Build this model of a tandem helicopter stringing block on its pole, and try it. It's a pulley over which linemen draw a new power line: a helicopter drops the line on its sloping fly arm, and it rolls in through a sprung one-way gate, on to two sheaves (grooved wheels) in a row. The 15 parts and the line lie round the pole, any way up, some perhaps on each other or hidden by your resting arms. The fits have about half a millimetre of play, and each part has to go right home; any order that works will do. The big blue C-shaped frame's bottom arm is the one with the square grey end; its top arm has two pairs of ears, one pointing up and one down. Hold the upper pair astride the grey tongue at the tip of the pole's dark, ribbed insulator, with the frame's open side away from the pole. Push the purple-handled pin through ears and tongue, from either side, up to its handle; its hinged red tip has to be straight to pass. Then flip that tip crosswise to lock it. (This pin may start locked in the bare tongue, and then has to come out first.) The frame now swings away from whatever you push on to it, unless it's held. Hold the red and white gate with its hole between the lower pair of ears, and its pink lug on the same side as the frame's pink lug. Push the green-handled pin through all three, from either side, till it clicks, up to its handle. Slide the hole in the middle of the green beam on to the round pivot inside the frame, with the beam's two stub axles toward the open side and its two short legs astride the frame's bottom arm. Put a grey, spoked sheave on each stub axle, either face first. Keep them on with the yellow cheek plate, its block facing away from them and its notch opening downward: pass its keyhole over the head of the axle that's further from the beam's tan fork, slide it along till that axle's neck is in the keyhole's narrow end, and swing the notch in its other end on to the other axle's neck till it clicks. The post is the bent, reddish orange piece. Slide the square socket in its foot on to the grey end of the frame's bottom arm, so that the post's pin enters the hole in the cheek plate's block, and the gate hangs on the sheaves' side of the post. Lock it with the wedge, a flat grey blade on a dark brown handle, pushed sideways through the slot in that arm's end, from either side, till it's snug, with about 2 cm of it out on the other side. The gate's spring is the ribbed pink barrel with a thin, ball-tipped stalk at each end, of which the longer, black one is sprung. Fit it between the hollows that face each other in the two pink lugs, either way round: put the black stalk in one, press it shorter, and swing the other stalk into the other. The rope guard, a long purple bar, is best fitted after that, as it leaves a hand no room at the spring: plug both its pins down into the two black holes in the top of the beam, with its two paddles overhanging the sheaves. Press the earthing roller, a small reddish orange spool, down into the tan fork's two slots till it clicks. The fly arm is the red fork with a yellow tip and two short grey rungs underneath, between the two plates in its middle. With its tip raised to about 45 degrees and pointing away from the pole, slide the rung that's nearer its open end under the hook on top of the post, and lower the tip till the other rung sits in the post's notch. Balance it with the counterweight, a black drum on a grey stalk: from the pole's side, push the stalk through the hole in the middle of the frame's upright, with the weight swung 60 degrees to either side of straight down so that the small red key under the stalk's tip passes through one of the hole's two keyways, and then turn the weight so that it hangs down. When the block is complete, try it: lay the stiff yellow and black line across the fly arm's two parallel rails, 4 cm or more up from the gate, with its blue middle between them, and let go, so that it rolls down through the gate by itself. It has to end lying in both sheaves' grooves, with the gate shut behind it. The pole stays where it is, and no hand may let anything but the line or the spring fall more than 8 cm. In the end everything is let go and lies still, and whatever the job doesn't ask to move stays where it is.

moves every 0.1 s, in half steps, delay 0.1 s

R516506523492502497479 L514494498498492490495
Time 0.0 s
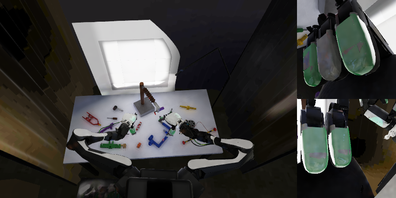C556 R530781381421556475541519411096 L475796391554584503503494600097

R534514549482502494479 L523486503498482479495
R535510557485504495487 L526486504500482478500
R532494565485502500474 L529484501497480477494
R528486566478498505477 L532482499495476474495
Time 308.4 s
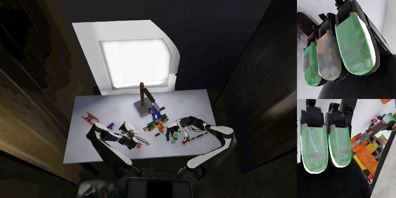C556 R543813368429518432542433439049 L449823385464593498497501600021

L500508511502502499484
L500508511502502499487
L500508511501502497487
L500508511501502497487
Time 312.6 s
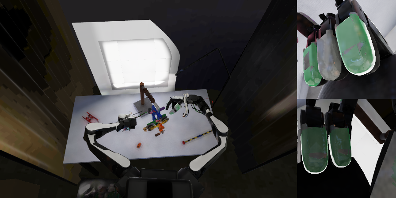C556 R539783417408501460535455418045 L456812393512597478448525581016

R423500508483498516500 L524492510495484483490
R415504510481498517500 L526490515496482480490
R410506492485496511500 L527488517496482480490
R407506476492494506500 L529486516494482481490
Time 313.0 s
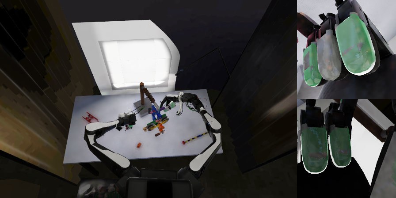C556 R527781420408488462539451422045 L460810395526594476443535574016

R414500471497494503500 L530486515494482481490
R430494473 L537480517493480477490
R444492476 L544476516490478472490
R467492484501498502486 L548472517489478470490
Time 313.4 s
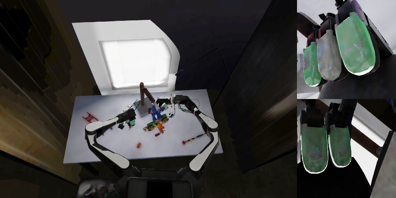C556 R513782415409485461541448425045 L467807397543587475440548564016

R486494493501498502486 L550470516489478470490
R497498499500500500484 L552466515487478469490
R501500502500500500490 L553464512487480469490
R500500500500500500481 L554464510485480469490
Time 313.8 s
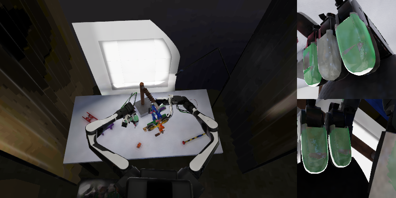C556 R510781414410485460542449425028 L477801398565572476444567549016

R498500501500500500485 L555462507482482468490
R500500500500500500483 L555460503482484468490
R498498501501502502486 L554460503480484469490
R499498503501502502486 L553462497479486470490
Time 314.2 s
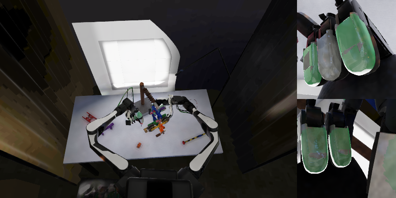C556 R510781413410485459542449425018 L488793398582552477456584533016

R502498504500502500486 L552464495479488472490
L532478498487494484490
L526482495487494486490
L529482492485494485490
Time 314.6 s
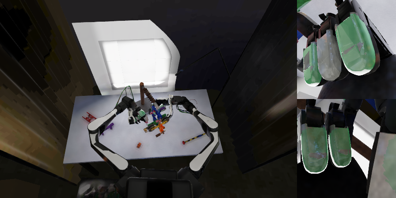C556 R510781413410485459542449425018 L497786397591535477469593519016

L530482489482494484490
L519490494490496491490
L514494496491498495490
L513494495491498493490
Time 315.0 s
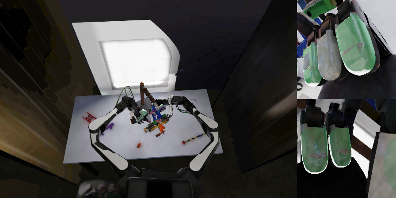C556 R510781413410486459542449425018 L502782396595524478478597510016

L515494494490498491490
L512496493491498493490
L511498495491498495490
L513496495491498495490
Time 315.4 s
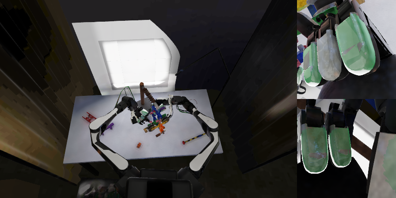C556 R510781413410486459542449425018 L504781394596517478483599504016

L513496495491498495490
L508498494495500498490
L504502498
hold
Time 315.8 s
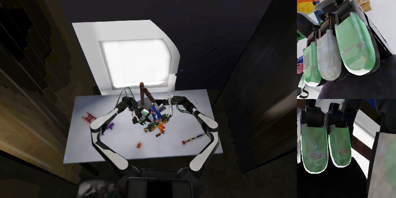C556 R510781413410486459542449425018 L506779393597513478486599500016

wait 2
R496496506506500504490 L498504505505498502490
R493494509512500508490 L495504509511498506490
R494496507507500506490 L496502506510498504490
hold
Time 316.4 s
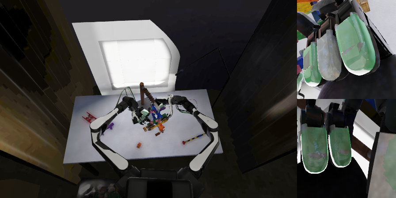C556 R510780415410485458544454423018 L505781395596517480483598503016

hold
hold
hold
hold
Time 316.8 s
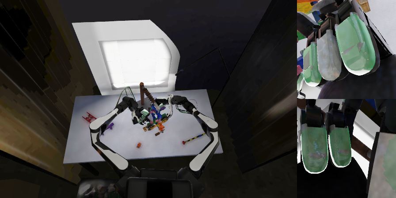C556 R510780415410485458544454423018 L505781395596518480483598504016

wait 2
L504500505495500498490
L508502510490502498490
L509506511490500498490
L508506508
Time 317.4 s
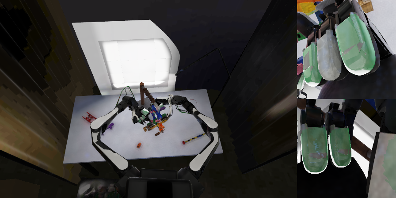C556 R510780415410485458544454423018 L506780396597515479485599501016

L504506498
L501504497
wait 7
L499498503
L499496507
